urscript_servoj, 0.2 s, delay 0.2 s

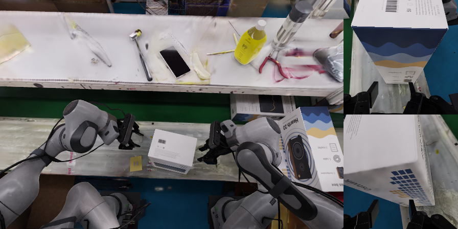R joints 41 -56 -35 -166 12 118 -59, 248 -126 287, -16 61 -77, 92 -19 -34, 51. L joints -46 -52 42 -158 -4 119 86, 303 162 292, -11 -56 -82, -98 19 0, 51. Camera 73 2 1204, 37 1 -93, 3 -100 0
servoj([0.7232, -0.9805, -0.6055, -2.8900, 0.2179, 2.0517, -1.0348]) # right
rq_move(109) # right
servoj([-0.7994, -0.9009, 0.7272, -2.7648, -0.0632, 2.0706, 1.5009]) # left
rq_move(109) # left

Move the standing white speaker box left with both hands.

servoj([0.7227, -0.9823, -0.6042, -2.8861, 0.2193, 2.0472, -1.0372]) # right
servoj([-0.8001, -0.8951, 0.7271, -2.7623, -0.0651, 2.0695, 1.5014]) # left
rq_move(110) # left
